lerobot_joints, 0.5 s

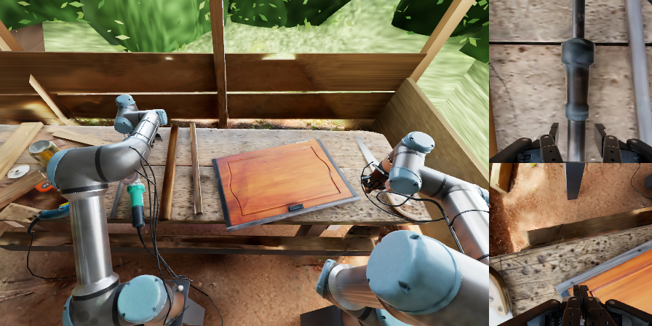R joints 61 -100 121 -115 -88 -20, 428 -434 190, 7 0 -100, 15 99 1, 3. L joints 103 -37 56 -109 -90 10, 759 671 31, 0 0 -100, -5 100 0, 49. Camera -61 77 939, 62 2 -78, 5 -100 2
{"right_j1.pos": 61.2, "right_j2.pos": -99.5, "right_j3.pos": 121.0, "right_j4.pos": -115.0, "right_j5.pos": -88.2, "right_j6.pos": -19.7, "right_grip.pos": 4, "left_j1.pos": 103.0, "left_j2.pos": -36.9, "left_j3.pos": 56.1, "left_j4.pos": -109.3, "left_j5.pos": -90.3, "left_j6.pos": 10.4, "left_grip.pos": 56}

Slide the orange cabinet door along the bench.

{"right_j1.pos": 63.0, "right_j2.pos": -85.2, "right_j3.pos": 128.5, "right_j4.pos": -133.4, "right_j5.pos": -90.2, "right_j6.pos": -16.9, "right_grip.pos": 0, "left_j1.pos": 96.5, "left_j2.pos": -47.8, "left_j3.pos": 63.8, "left_j4.pos": -106.0, "left_j5.pos": -90.1, "left_j6.pos": -10.3, "left_grip.pos": 100}
